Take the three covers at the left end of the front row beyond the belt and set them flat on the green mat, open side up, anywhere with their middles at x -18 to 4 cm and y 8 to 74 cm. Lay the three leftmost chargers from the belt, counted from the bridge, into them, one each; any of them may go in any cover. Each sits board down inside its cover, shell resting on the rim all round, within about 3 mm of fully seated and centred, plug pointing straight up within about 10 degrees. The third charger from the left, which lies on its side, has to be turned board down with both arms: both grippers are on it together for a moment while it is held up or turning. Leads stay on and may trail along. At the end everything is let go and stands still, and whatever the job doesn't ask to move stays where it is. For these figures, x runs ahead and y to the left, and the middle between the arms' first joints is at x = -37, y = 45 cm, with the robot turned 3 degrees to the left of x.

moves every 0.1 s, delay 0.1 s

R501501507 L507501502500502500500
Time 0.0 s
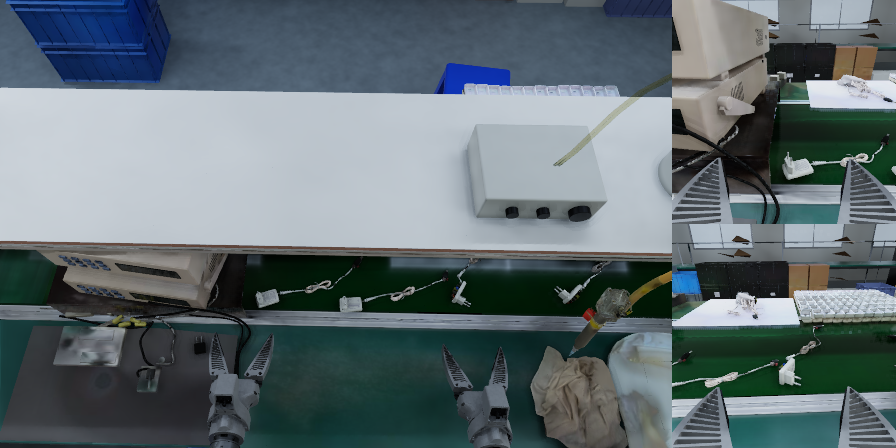C563 R583786321504539592600502495119e557731163 L448780326500536593600502499119e447729163

R503502514 L514502504499503500500
R505503525500501500488 L525504506498506500500
R505504532499501500488 L531504509498507501500
R506503536500501500486 L534504510498508501500
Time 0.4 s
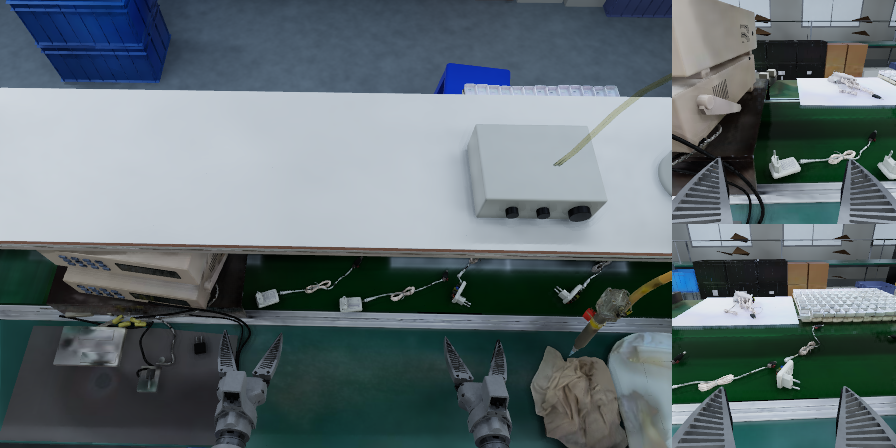C563 R584788327504540591600502495109e558740167 L455781328506538593600501494119e445733165

R506501538500501500492 L534503511499508501500
R506503538500501500487 L534503511499508501500
R506502537500501500493 L533503510498508501500
R506502537500501500488 L533503511498508501500
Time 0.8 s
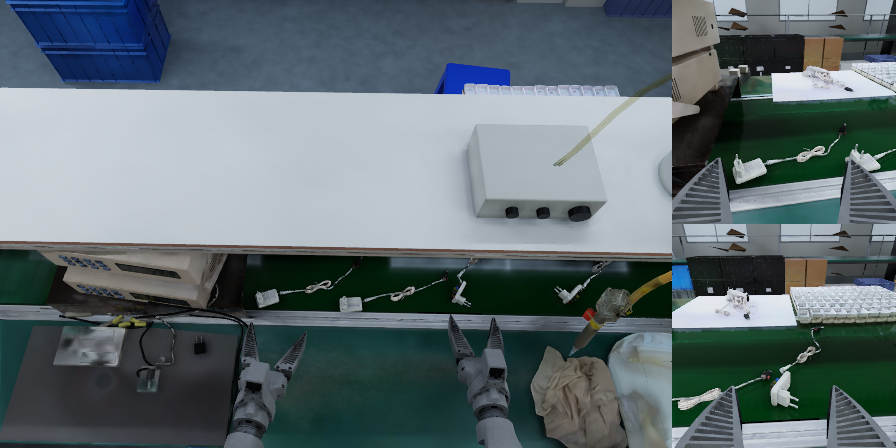C563 R587790341506542591600501493090e561758182 L469783331515540590598501483119e440741171

R506502537500501500492 L534502511499508501500
R507502537500501500487 L534502511499508501500
R507502537500501500492 L533503511499508501500
R506502537500501500487 L533503512499508501500
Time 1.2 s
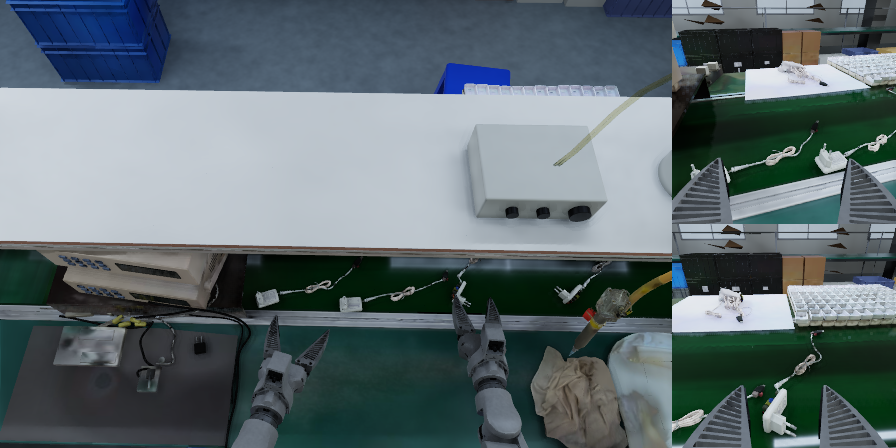C563 R590792355507543590600501492072e563770198 L483785334525543587596501472119e436752181

R506503537500501500492 L533504511498508501500
R506503537500501500488 L533504511498508501500
R505503537500501500493 L532504512499508501500
R505503537499501500487 L532504512499508501500
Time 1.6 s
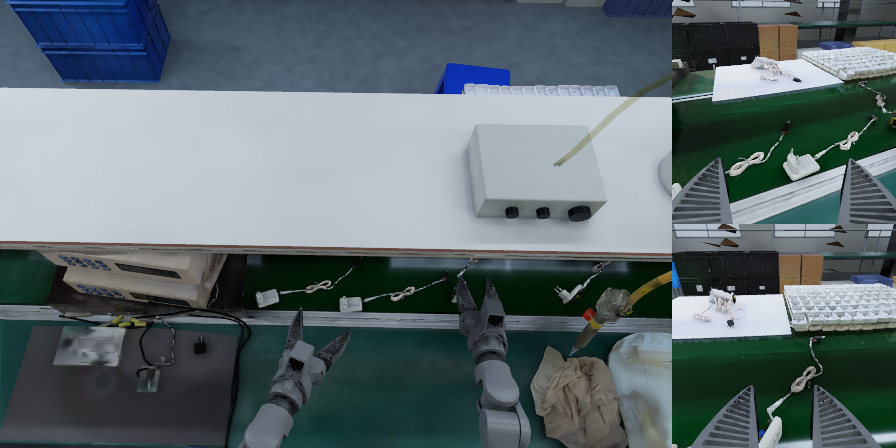C563 R593795369508543590600501490055e565777214 L498787338534545582592501461119e434763195

R506503536499501499492 L532504511498508501500
R507502536500501499487 L532504512499508502500
R507503536500501500492 L532503512499508502500
R507502536500501500488 L531504511499507501500
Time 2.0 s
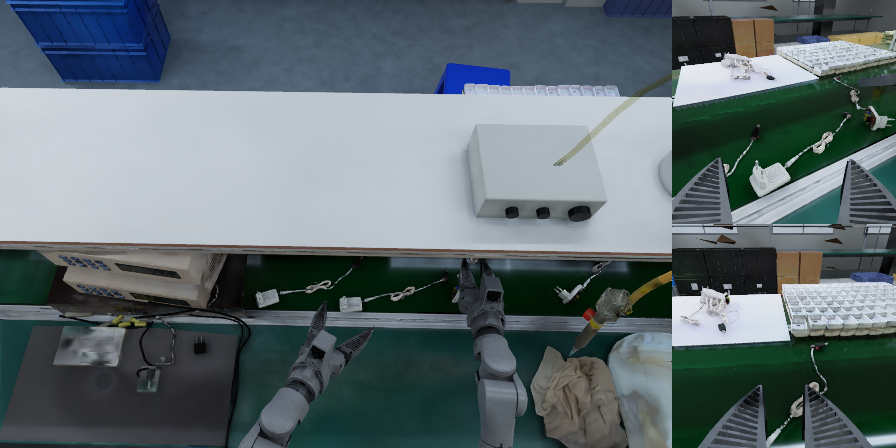C563 R595797382509545589599501489036e567780229 L512789341543548576587500451119e435771210

R507501537499501499493 L531503511499507501500
R508501537499501499488 L533504510498506501494
R508501536500501499492 L533504510498504501494
R508501536 L532503511499501501486
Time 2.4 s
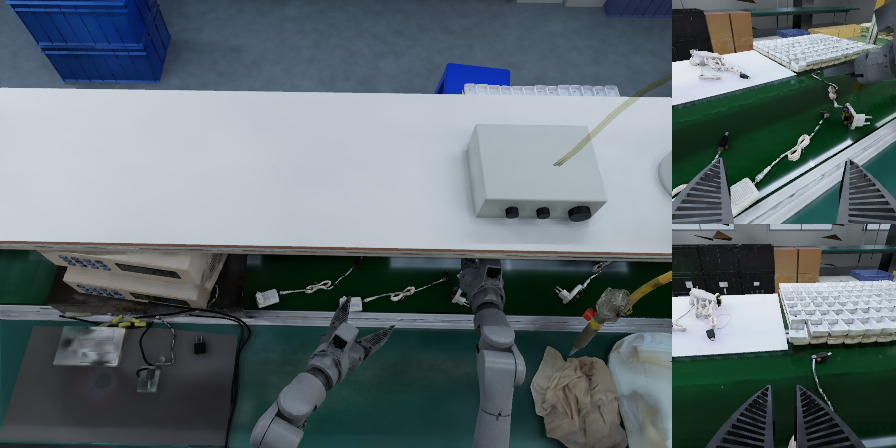C563 R598799396510546588599501488019e568780244 L526791344550551570582500442114e439777225

R508499537 L531504512500499501490
R509498537 L532504511499499501485
R508498537 L532505510499499501491
R508497537 L532504510499498501485e534503513
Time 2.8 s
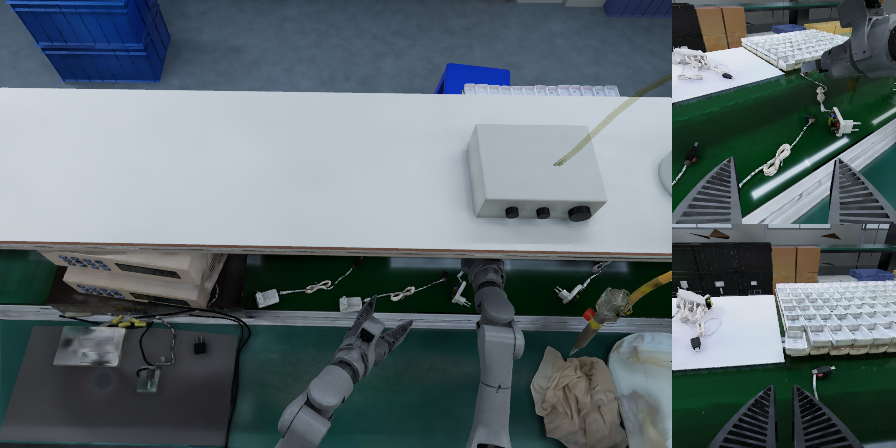C563 R601801409511546588599501487017e570778256 L539793346549552569582500442094e449780234

R508497537 L532504508499499501490e535501511
R505495524 L534504507499499500485
R502494510 L535505507498499500491
R500497503 L535504508499499500485
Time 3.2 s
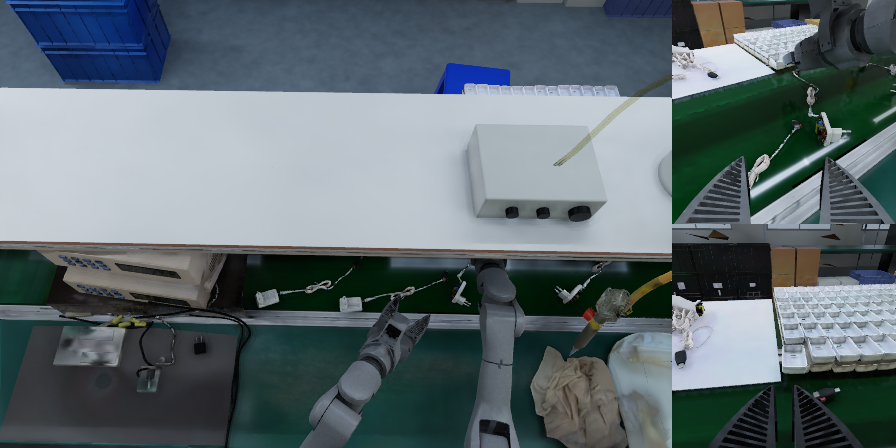C563 R604801420511546588599501487017e572775265 L553796348548554569582500443073e462780238

R500498501 L534503508499499501490
R500498501 L520501506500500501495
R500498501 L518500506500500500490
L519502506500499500490
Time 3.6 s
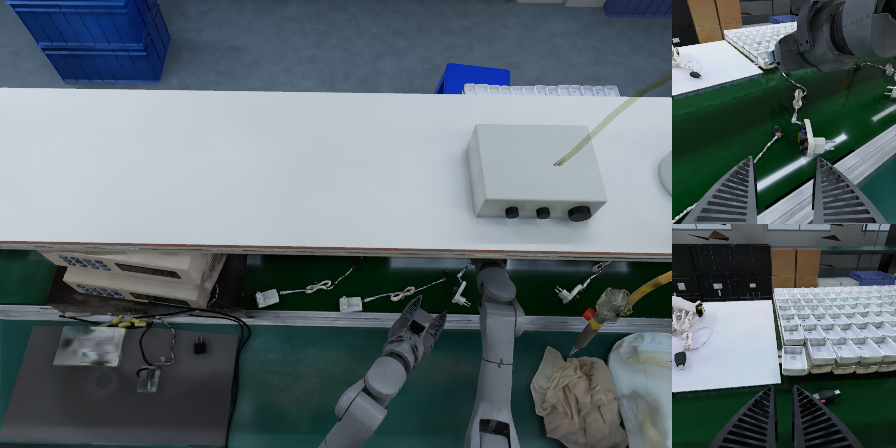C563 R604801420511546588599500488017e572775265 L564798350547556568582500443057e472779242

L522501504499499500496
L512500503
L510499504500500501490
L510501504500500501490
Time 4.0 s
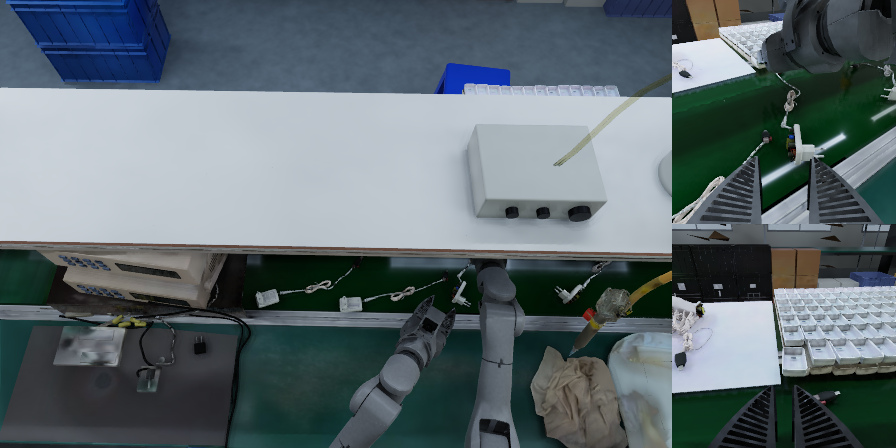C563 R604801420511545588599500488017e572775265 L571799351547557568583499444047e477777243

L510500503500500500495
L508500503
L507500502
L507500502
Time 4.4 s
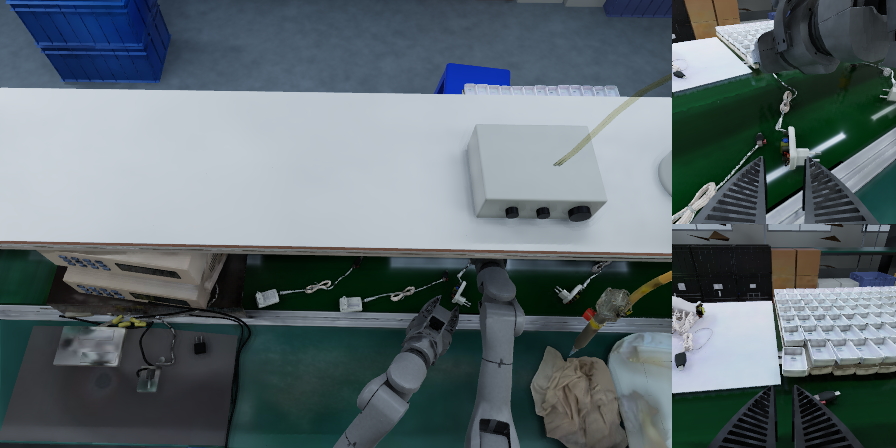C563 R604801420511545588599500488017e572775265 L574799352546557568583499444039e480776244

L506499502
L506499502e500499509
L506499502e499499510
L503500502
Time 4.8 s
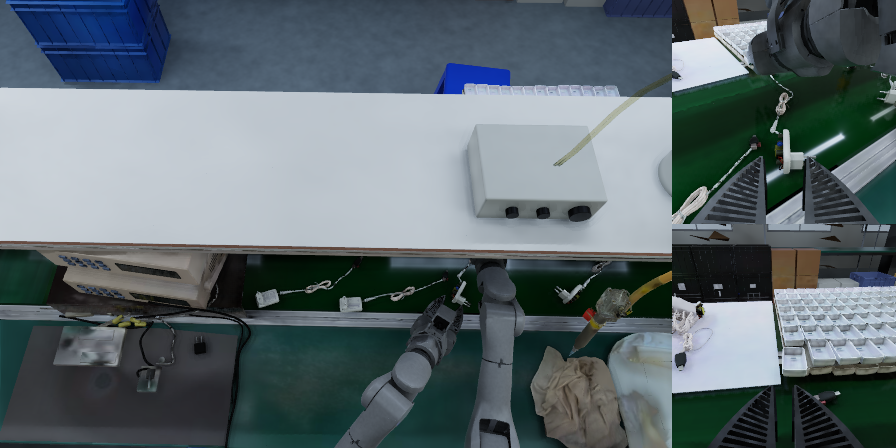C563 R604801420511545588599500488017e572775265 L576799352546557568583499444039e481776246

hold
hold
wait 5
R500500505 L503502505
R501500511 L505504509
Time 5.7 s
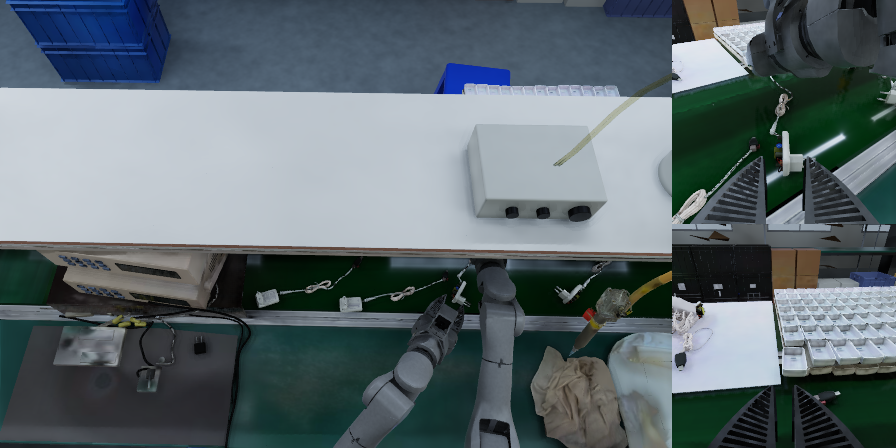C563 R604801420511545588599500488017e572774266 L577799353546557568583500444039e481776247

R502500519500501500500 L508505516
R502500524 L512505520
R502499527 L514505522
R503499527 L515505522e503493528
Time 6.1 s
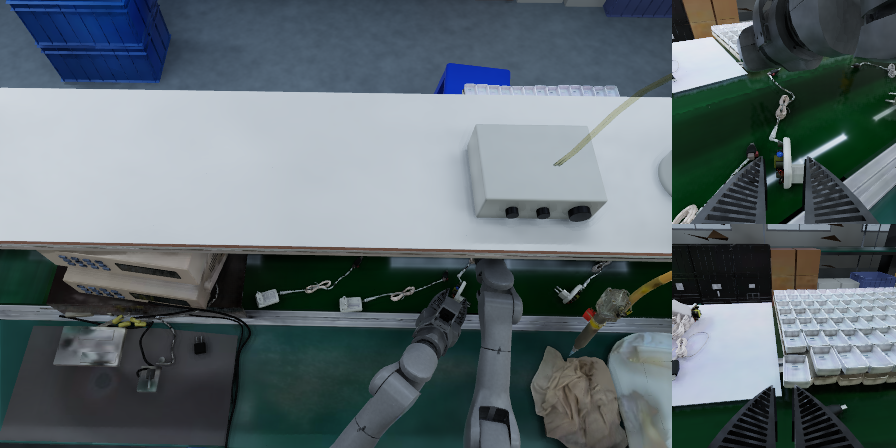C563 R604801428511546588599500487017e572771272 L581802359546557568583500444039e482774252

R504499527500502500500 L514506521e500493529
R504499527 L507506524
R501499526 L506508518
R502500524 L507509513
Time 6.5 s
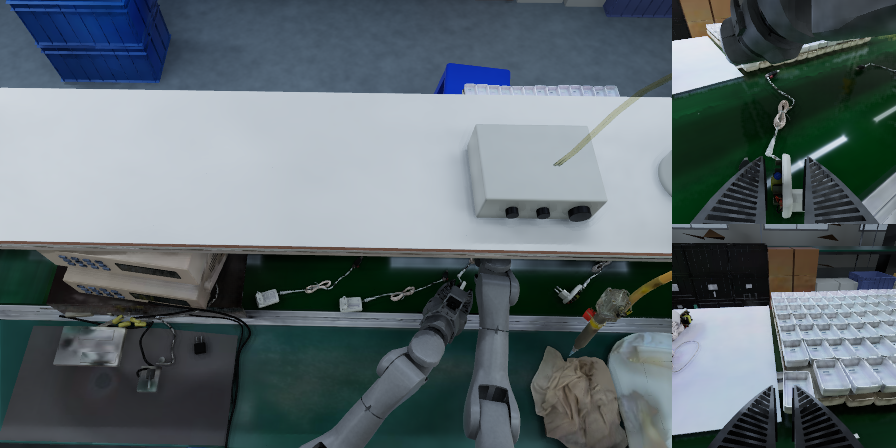C563 R606802438513546588599500486017e572766282 L586806366546557568583500444039e483772261

R502504519 L506511509e496496516
R502507514 L505511507e493496517
R501511509 L500509508
R501513507 L500507506
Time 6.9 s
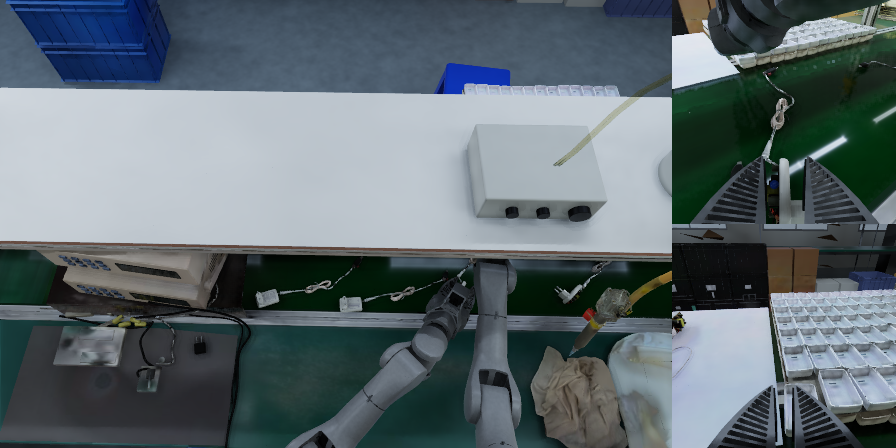C563 R607804445513546588599500485017e572761288 L589810369547557568583499444039e482771266

R500511505 L501503503500500501461
R500508503 L500500501500500501461e494498511
R500503502500500500484 L500499500500500500479e492498511
R500501501500500500484 L496500503500500501480
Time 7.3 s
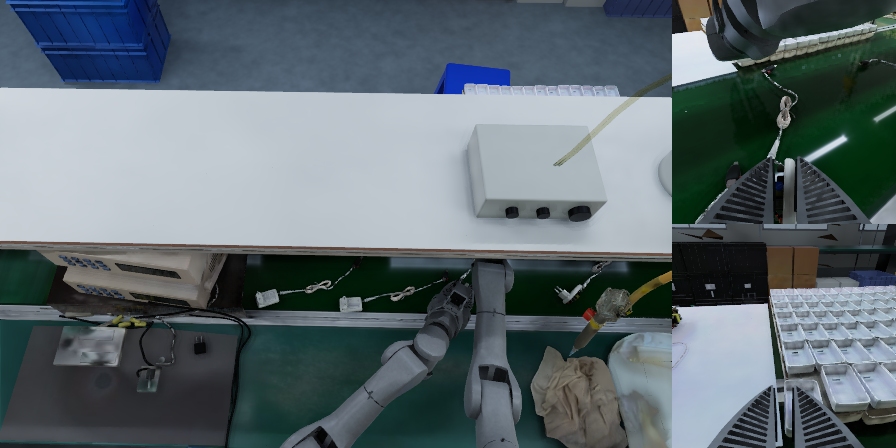C563 R607808447513546588599500485010e572760290 L590811369547557568583499444021e481770268

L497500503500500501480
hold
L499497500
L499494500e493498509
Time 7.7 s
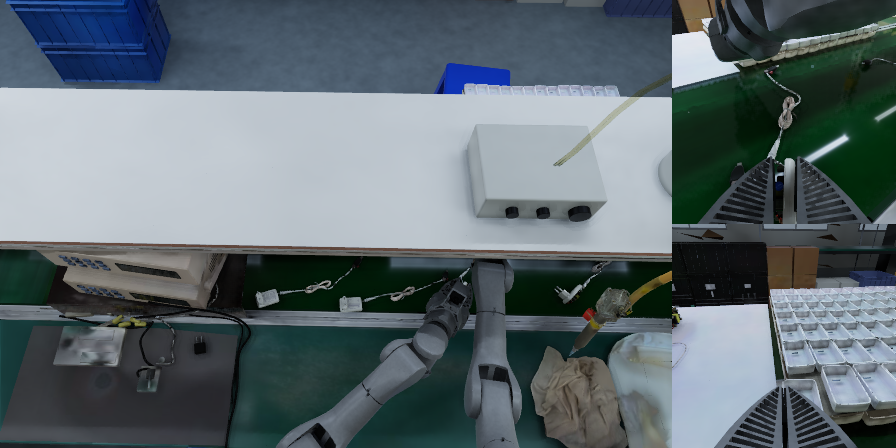C563 R607808447513545588599500485001e572760290 L589811370546558568583500444021e480770270

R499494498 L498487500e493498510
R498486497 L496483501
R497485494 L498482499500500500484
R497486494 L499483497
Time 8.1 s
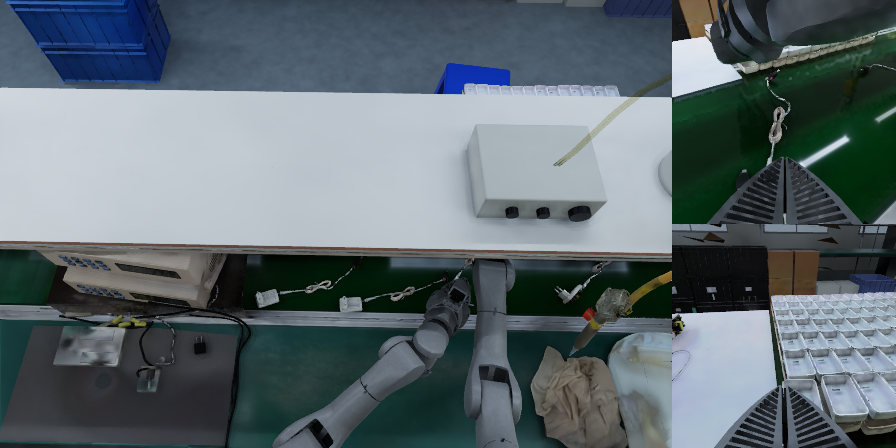C563 R606803447513544589599500486001e572760289 L588806370546557568583501444000e479769272

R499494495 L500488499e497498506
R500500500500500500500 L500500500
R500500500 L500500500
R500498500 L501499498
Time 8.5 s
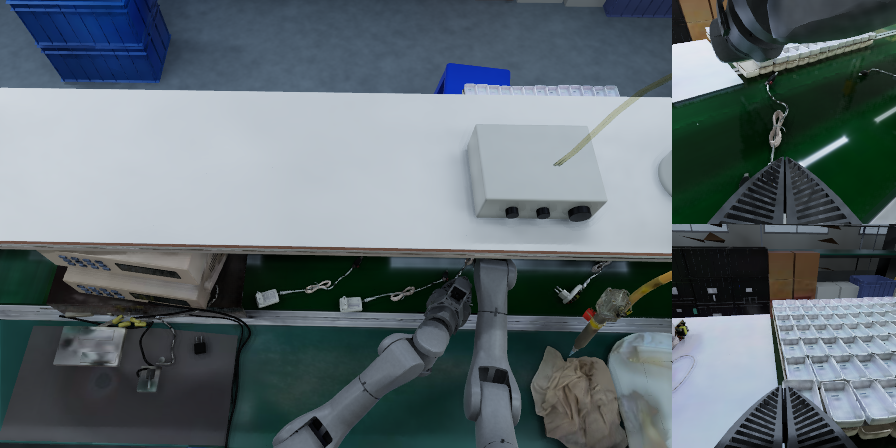C563 R606800446513545589599500486001e572761289 L588803370546558568583500444000e479768273

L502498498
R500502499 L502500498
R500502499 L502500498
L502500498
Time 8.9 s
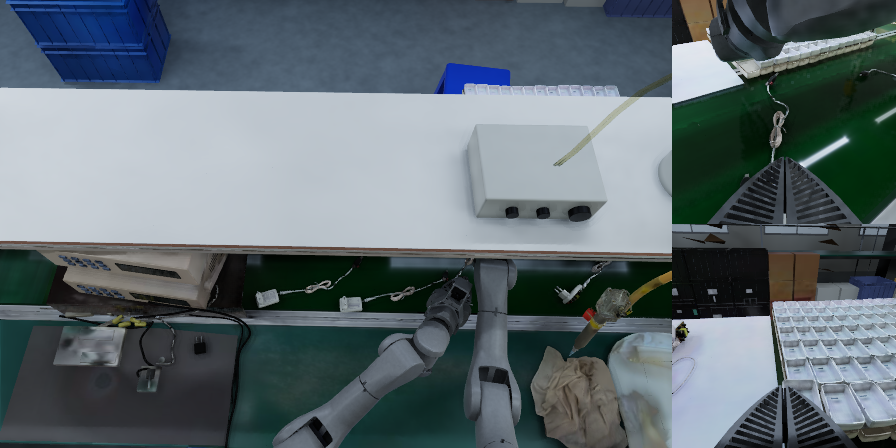C563 R606799446513544589599500486001e572761289 L588803370546557568583500444000e479768273

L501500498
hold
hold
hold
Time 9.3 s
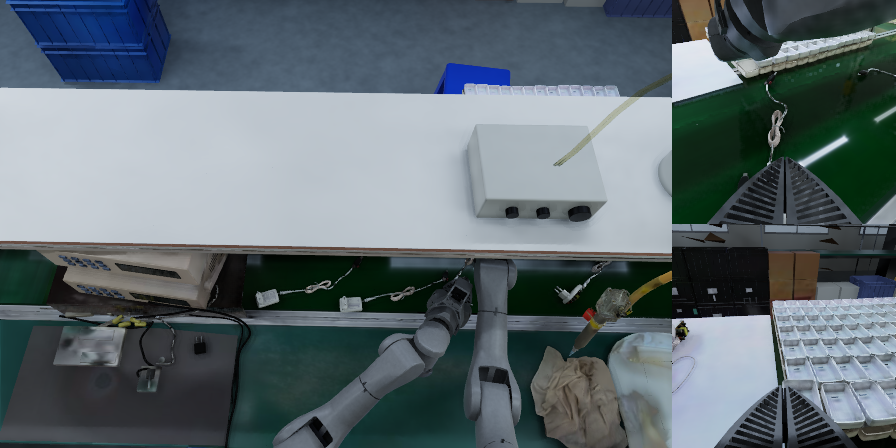C563 R606799446513545589599500486001e572761289 L588803369546558568583500444000e479768273

hold
L499500498500500500514
L498500496500500500510
L496500493499500500528
L495501491499500500520
L495501492500500499512e489503502
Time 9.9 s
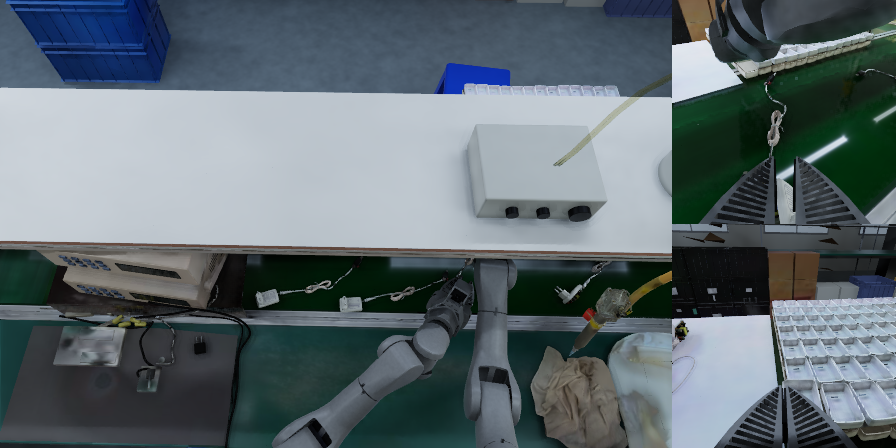C563 R606799446513545589599500486001e572761289 L587802368546558567583500444022e478769273

L497502495e489501506
L494500501501499500521
L496498499500500500521
L498499496500500500512
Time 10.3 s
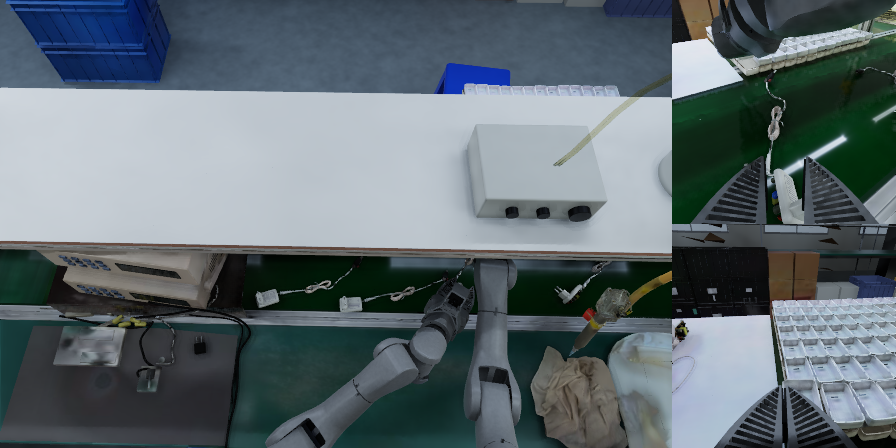C563 R606799446513545589599500486001e572761289 L586802366547557567582499443042e475770273

L497501495
L497501496e493500503
L498501498e493499505
L497499503
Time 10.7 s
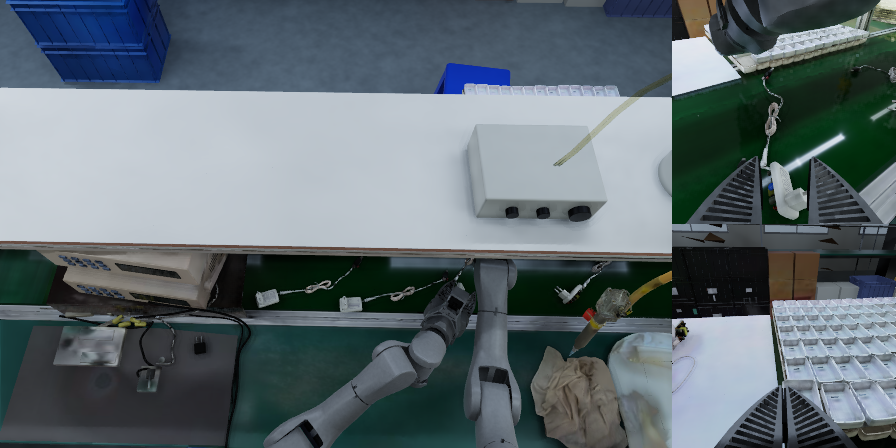C563 R606799446513545589599500486001e572761289 L585802363547558567582499443048e474770273

L499498502
hold
hold
L500499501499499498500
L499500502498498496500
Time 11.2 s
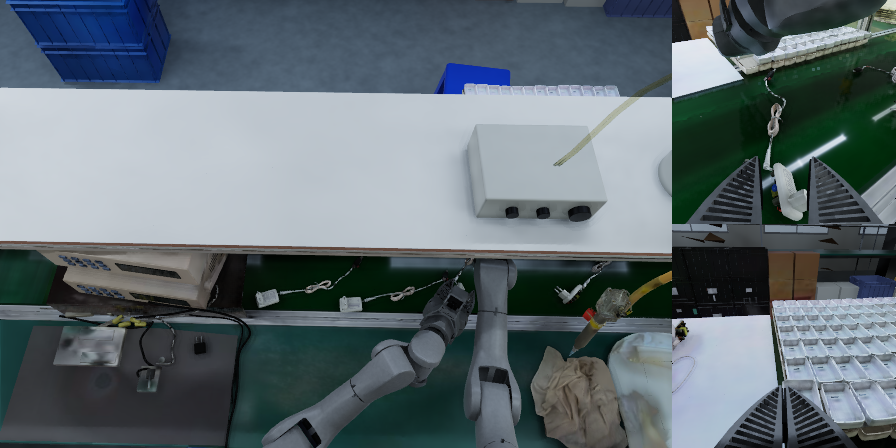C563 R606799446513545589599500486001e572761289 L585802364546558567583499444048e473770273

L498501502497496494500
L499501501496495492500
L499501500496494491496
L498501501496494491500e497504493
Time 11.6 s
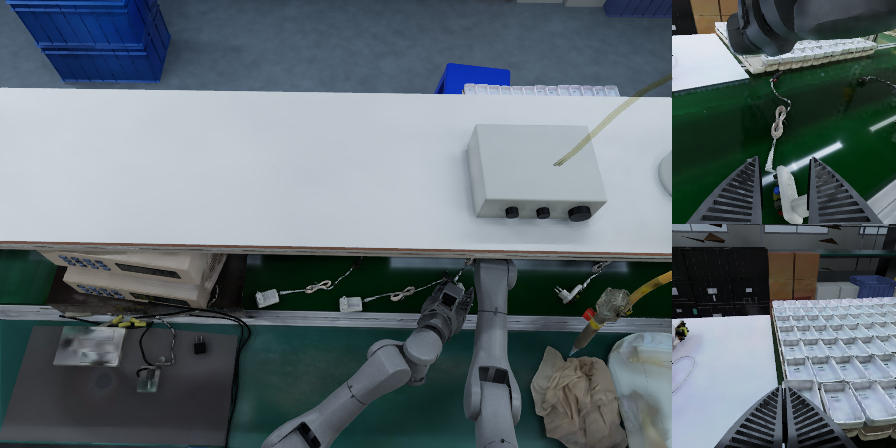C563 R606799446513545589599500486001e572761289 L584802365547556568585490449048e473771271

L498501500495494492495e496503494
L495501504496494493500
L497502503496494492500
L498503501495494491500
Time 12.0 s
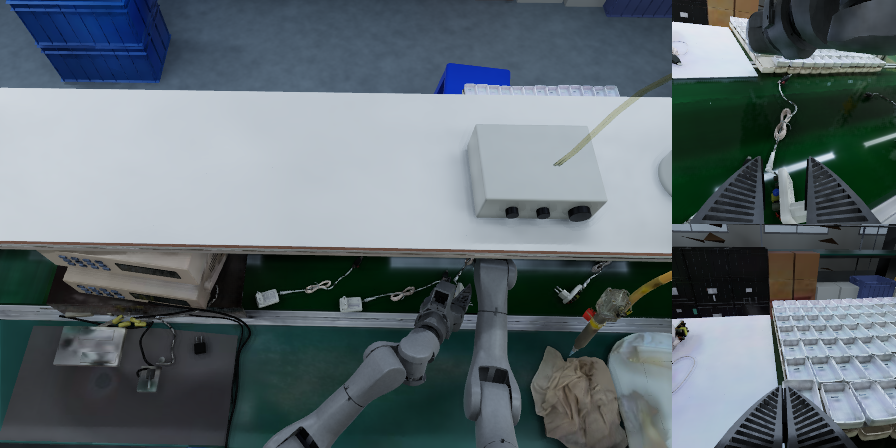C563 R606799446513545589599500486001e572761289 L583801366548555569587478457043e472773268

L499505500495495491495
L499506500496495492495
L500511500497497496500
L502515499e494500503
